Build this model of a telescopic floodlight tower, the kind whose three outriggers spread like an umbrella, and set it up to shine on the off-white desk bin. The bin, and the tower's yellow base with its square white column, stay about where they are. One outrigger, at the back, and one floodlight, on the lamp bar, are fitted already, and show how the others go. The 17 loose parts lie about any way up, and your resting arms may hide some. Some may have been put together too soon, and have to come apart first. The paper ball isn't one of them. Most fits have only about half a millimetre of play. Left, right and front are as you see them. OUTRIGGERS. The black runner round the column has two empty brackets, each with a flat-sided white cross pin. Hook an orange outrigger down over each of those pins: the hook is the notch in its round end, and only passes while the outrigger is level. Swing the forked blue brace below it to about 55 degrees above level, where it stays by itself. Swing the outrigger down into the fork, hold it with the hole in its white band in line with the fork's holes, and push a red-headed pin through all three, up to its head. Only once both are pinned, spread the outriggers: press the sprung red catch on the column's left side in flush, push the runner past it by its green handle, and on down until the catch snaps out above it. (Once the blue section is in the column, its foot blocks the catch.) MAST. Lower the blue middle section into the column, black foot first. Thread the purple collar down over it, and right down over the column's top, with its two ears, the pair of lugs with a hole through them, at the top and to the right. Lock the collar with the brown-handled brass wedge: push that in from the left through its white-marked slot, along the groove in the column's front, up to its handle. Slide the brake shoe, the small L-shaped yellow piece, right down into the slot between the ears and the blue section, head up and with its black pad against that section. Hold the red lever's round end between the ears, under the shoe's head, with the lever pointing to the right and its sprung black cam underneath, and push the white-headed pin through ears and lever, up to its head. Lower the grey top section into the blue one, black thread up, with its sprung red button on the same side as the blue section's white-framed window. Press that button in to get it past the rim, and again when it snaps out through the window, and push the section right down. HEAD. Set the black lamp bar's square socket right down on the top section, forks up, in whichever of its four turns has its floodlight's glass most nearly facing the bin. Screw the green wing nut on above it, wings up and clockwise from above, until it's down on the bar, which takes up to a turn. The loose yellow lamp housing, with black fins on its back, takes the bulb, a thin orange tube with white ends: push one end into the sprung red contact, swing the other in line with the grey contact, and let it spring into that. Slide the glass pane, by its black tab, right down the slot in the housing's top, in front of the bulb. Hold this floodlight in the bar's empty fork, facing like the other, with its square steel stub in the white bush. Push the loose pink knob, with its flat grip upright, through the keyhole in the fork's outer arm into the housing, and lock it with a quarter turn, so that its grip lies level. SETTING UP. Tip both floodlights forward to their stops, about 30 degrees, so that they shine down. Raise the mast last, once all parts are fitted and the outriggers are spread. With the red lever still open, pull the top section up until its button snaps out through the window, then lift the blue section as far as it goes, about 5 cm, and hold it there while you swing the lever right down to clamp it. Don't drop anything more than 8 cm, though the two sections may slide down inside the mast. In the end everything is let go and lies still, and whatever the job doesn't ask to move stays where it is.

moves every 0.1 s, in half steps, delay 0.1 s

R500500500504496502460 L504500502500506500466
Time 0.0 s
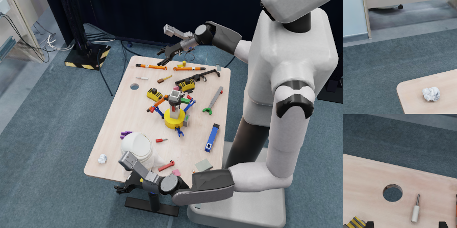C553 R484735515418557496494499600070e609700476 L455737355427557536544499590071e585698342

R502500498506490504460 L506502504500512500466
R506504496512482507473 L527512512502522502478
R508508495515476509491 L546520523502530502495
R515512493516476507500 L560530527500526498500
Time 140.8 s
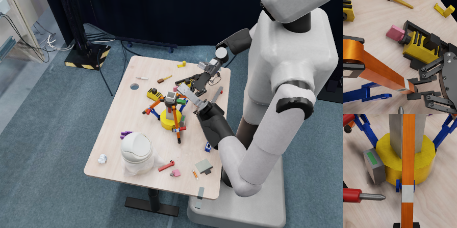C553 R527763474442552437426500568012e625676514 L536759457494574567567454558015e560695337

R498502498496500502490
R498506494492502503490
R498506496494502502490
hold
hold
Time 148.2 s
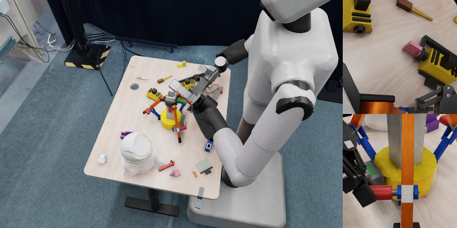C553 R523768471436536432428502569012e618685506 L527760462491579561560455566015e559697346

L500500500
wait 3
L498500502
L496500504
L494500506
R500500500 L500500500
hold
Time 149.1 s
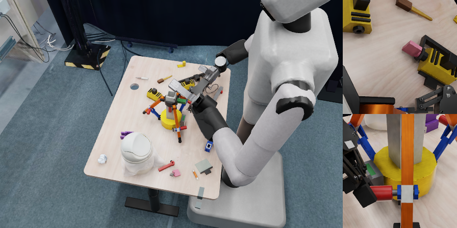C553 R523768471436536432427502569012e618685506 L527760462491579561560455566015e558697346

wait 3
R502500500 L498500500
R502500502 L498498500
hold
hold
L496498502
L494498504
L492498505
L490498505
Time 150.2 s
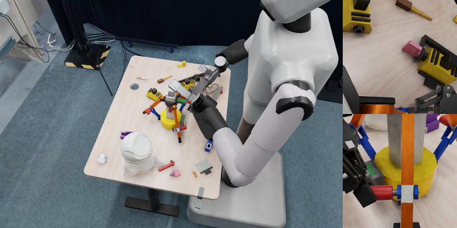C553 R523768471436536432427502569012e618685506 L527760462492579561560455566015e558697346

L489498507
L489498507
L500500500
L500500500
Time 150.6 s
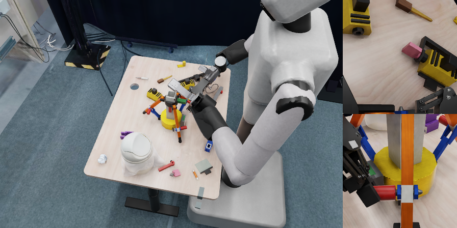C553 R523768471436536432427502569012e618685506 L527760462491579561560455566015e558697347

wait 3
L498500502
L496500502
L496500504
L494500504
L494500504
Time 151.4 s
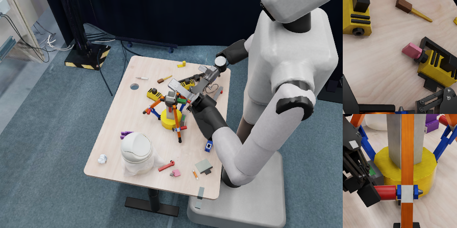C553 R524768471436536432427502569012e618685506 L527760463491578561560455566015e558697347

L496500502
L496500502
L496500502
L496500502
L496500502
L496500502
L496500502
R500500500500500500514 L498500502500500500514
R500500500500500500510 L500500500500500500510
R500500500500500500507 L500500500500500500507
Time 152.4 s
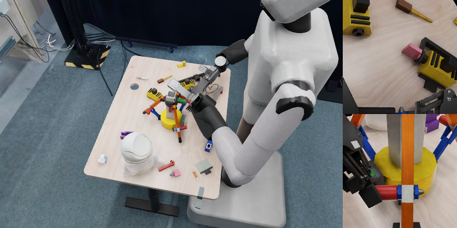C553 R524768471437536431427502568021e618685506 L526760463491578561560455566024e558697347

hold
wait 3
L501488492
L501476482
L502466474
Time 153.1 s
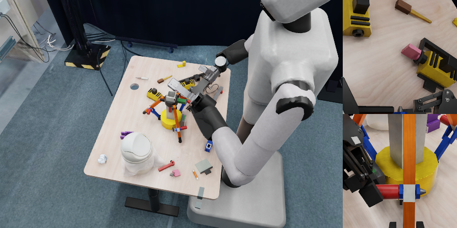C553 R524768471437536431427502568021e618685506 L526757461491578562560455566024e558696345

L504464470
L503478480
L503494492
hold
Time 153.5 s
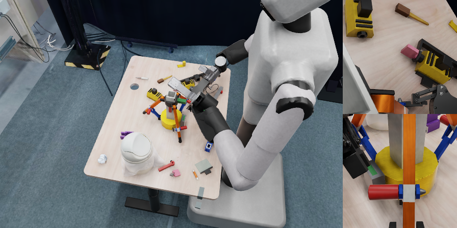C553 R524768471437536431427502568021e618685506 L527753458491578562560455566024e559696341

hold
hold
L499488482500506502476
L499474464502510506476
L487456437503514512488
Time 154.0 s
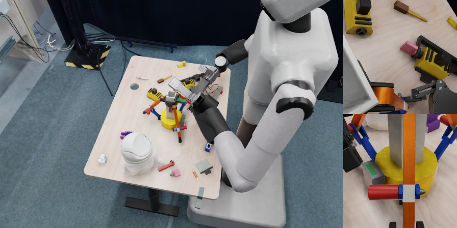C553 R524768471437536431427502568021e618685506 L528751454492578562563456564000e558693336

L480446420505518518500
L470442412504520522500
L470444412504522524500
L470452422504522524500
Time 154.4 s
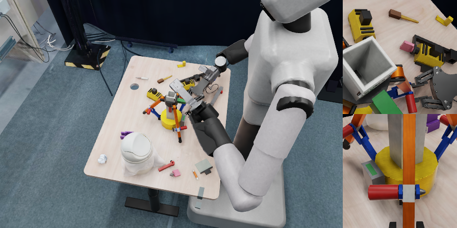C553 R524768471437536431427502568021e618685506 L524740438491574566578463551000e555684319

L471460432502522522500e495436429
L481474453501516516500e501456454
L479476458503516518500
L477474456506522523500
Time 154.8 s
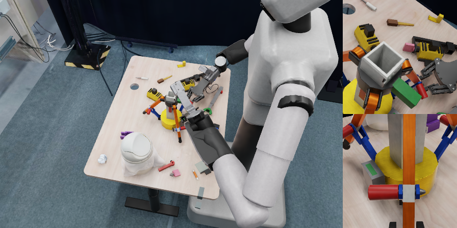C553 R524768471437536431427502568021e618685506 L519733427490571570588474539000e554672307

L471480454504524524500
L473488460504524524500
L474494470504524524500
L474502474502524524500
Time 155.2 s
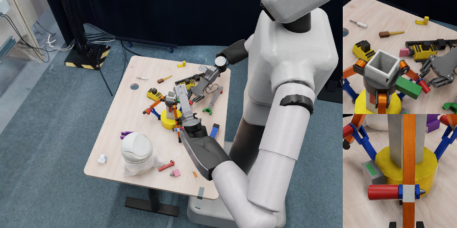C553 R524768471437536431427502568021e618685506 L514729420491566575597490521000e553663300

L473506486504524524500
L473510492504524524500
L476516498504524524500
L478516504504524524500
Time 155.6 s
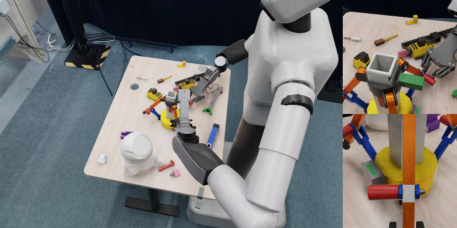C553 R524768471437536431427502568021e618685506 L509730418493562578600508503000e551661300

L479520510504524522500
L477522514504524522500
L479526518504526524500
L480526521506526525500
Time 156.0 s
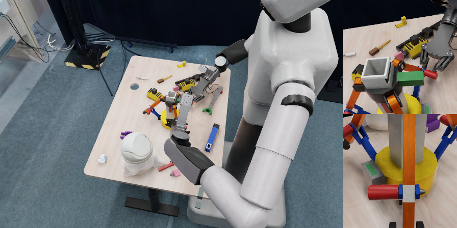C553 R524768471437536431427502569021e618685506 L505734421497558581595526485000e547665304

L482528525506524523500
L482530525504524522500
L484528527504526524500
L484528527504524524500e483532541
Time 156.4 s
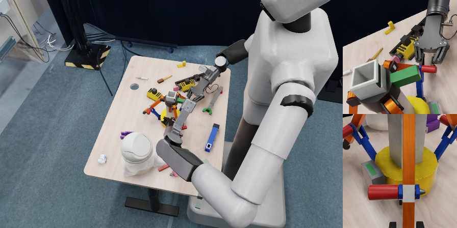C553 R524768471437536431427502569021e618685506 L502740426502554584585543469000e543670311

L486526527504524522500e485530541
L488524525505522520500
L491516515503514514500
L491512513503514514500
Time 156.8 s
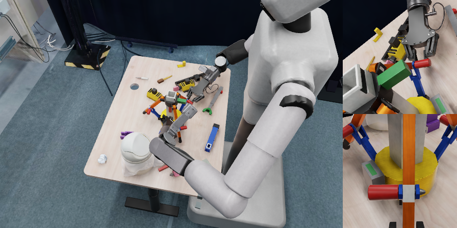C553 R524768471437536431427502569021e618685506 L501744430507553585573555460000e540674317

L493512512503516516500
L491512513503514514500
L495508508501508508500
L495506508503510510500
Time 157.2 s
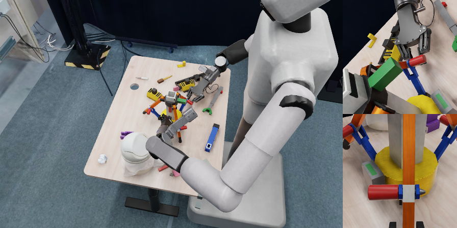C553 R524768471437536431427502569021e618685506 L500746432510552585563563454000e538676321

L495508510503516516500
L495510512503516514500
L495506510505520518500
L495506508504524522500
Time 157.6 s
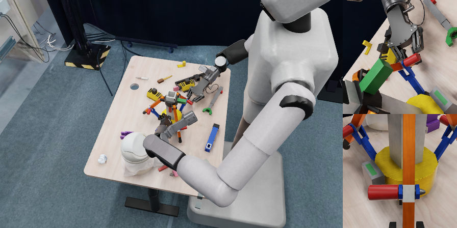C553 R524768471437536431427502569021e618685506 L499748434514551585551570450000e536677325

L494502506503514514500
L496500504
hold
hold
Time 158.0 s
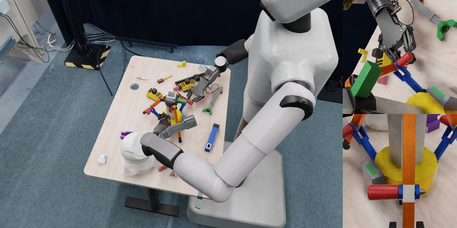C553 R524768471437536431427502569021e619685507 L499748435517551585540575447000e534677328

hold
R511492515
R524484530
R532478532506492502500
R530472524512484503500
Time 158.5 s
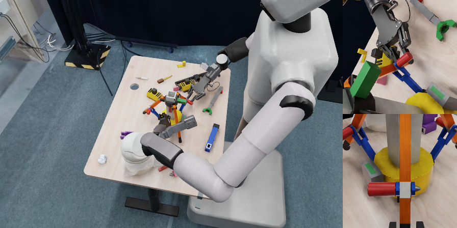C553 R527765475437536431426501567021e620682509 L499748435517551585540575447000e534677328

R515466511520476505512
R506466498524472506512
R497462492521470508508
R495460490521470508500
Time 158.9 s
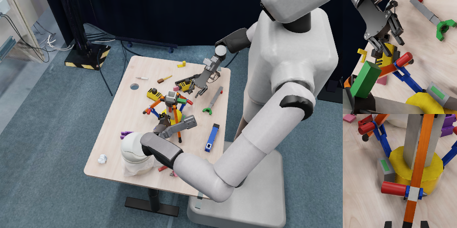C553 R529759475447543427416490554031e621676515 L499748435517551584540575447000e534677328

R491458487523470508500
R491456483523470508500
R487454481521470508500
R487454481521468508500
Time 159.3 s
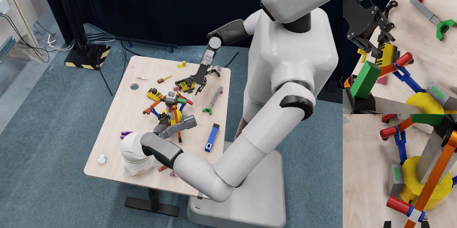C553 R527751472461553424408478533032e618671521 L499748435517551584540575447000e534677328

R486454479523468508500
R486454475523470508500
R484454473521470508500
R484456473521470508500
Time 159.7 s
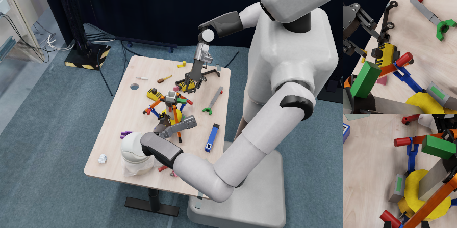C553 R524741467476565428405470504032e613667525 L499748435517551584540575447000e534677328

R482456473523470508500
R482454471523468508500
R478454470521468510500
R476456468519470509500
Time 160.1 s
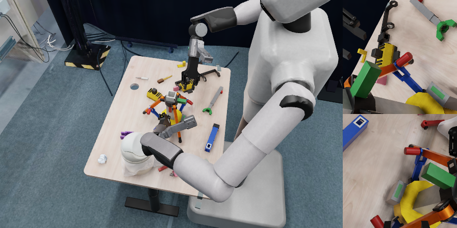C553 R521733462488576436408467478032e604667527 L499748435517551584540575447000e534677328

R478460468521470510500e437494505
R478462468521470510500e431488507
R480464474523470508500
R478464472521470510500
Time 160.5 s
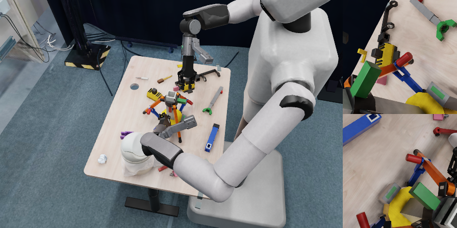C553 R518727457496584445416468457032e593667527 L499748435517551584540575447000e534677328

R478468468521468510500e422482498
R480472470521468508500e413450510
R482476479523470508500
R479480482525470510500
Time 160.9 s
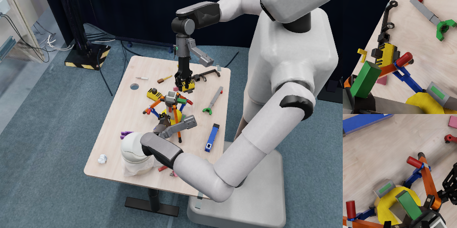C553 R515721451503592460431473433032e576662526 L499748435517551584540575447000e534677328

R481486485523468510500
R483488487523470508500
R485494489525470508500e427434483
R487498489525470508500
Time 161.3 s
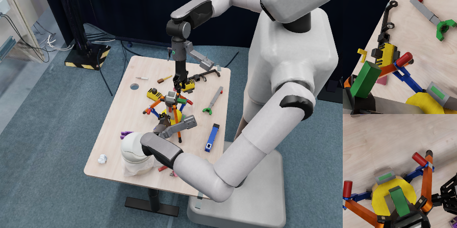C553 R512719447504597477449482416032e561651523 L499748435517551584540575447000e534677328

R488506493523470508500
R490510497521472508500
R496508500516482505500
R498510502514484503500e471464484
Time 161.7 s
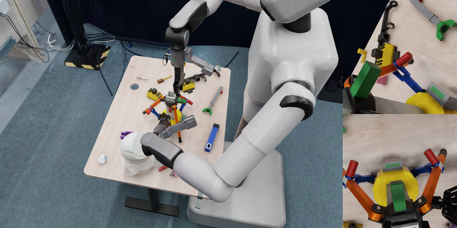C553 R510720446502600491466492406032e551643519 L499748435517551584540575447000e534677328

R498514502514482503500e469462480
R498514504516482505500
R498510504512488505500
R502506502504494500500
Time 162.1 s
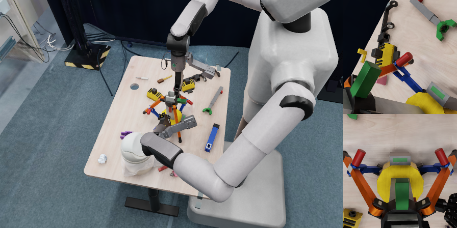C553 R510722446500600499476499403032e547639516 L499748435517551584540575447000e534677328

R502502502e494482498
R502502502e494482498
R500502506
R502502504
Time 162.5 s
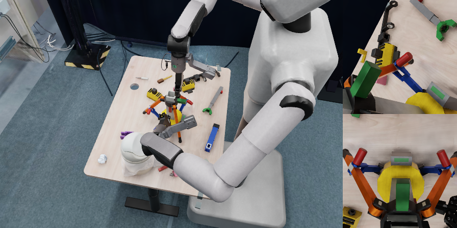C553 R510723446500600500478500402032e546637515 L499748435517551584540575447000e534677328

R502502502
hold
R502502502
R502502502
R502502502
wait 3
R512518501
R524534498
R530540498502500498500e494492496
R524536498e489482491
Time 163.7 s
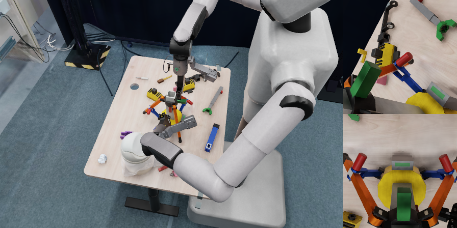C553 R514728445500600500477500403032e545638514 L499748435517551584540575447000e534677328

R514526501
R508520501
R506518500e491482491
R504518500e487476489
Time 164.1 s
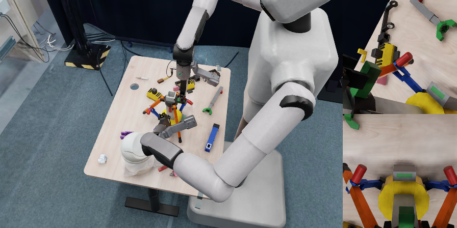C553 R516733445501600500477500403032e544636513 L499748435517551584540575447000e534677328

R498510506
R498510502
R498512500
R500516500e489484489
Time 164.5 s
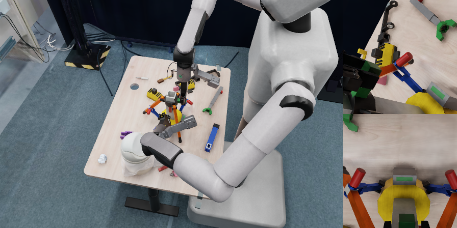C553 R516735445500600501478501403032e542633511 L499748435517551584540575447000e534677328

R500512500e489478487
R496502506502500502475
R496500502500502502475
R500500500500500500485
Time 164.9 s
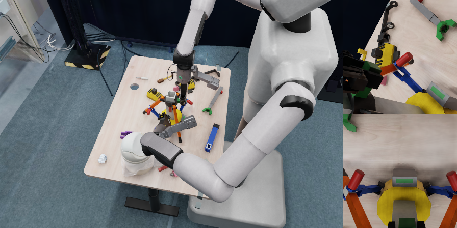C553 R516737445500600501477501403018e541631510 L499748435517551584540575447000e534677328

R500500500500500500491
R500500500500500500490
R500500500500500500490
hold
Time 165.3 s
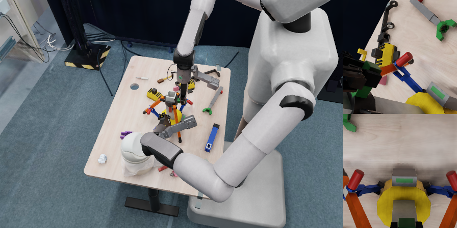C553 R516736445500600501477501403018e541631510 L499748435517551584540575447000e534677328

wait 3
L500504504
L499506510
L501506510
L501506510
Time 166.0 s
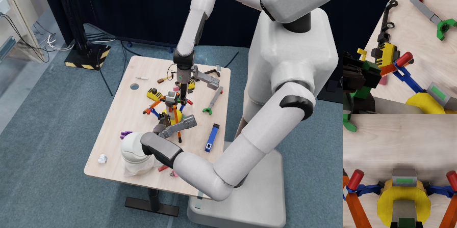C553 R516736445500600501477501403018e541631510 L499749436517551585540575447000e534678329

L501508512
L501506510
L501506510
L499508510
